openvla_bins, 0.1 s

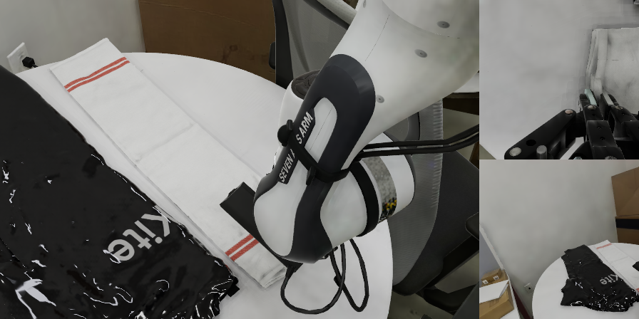R 86 144 903, -1 66 75, -66 -57 50, 9. Camera 788, 0 -67 -74

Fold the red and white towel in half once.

129 126 125 128 127 128 0
